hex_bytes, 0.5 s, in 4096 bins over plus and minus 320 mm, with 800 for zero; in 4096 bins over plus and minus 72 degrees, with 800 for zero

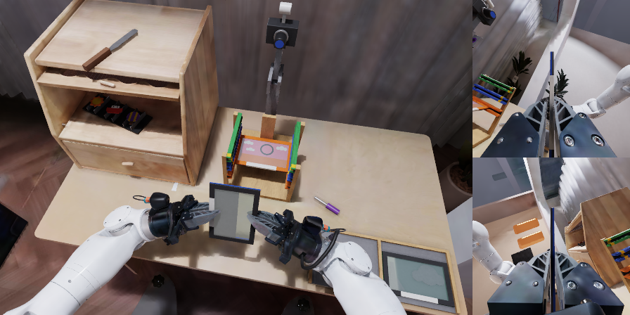R 37 649 270, -87 -39 31, 16 38 91, 6. L -48 650 284, 92 -40 1, -15 -38 -91, 6. Camera 861, 0 83 56, 100 0 0

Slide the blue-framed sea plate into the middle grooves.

8017FA8018058017FFB3F8047FD8007FF802804FFF
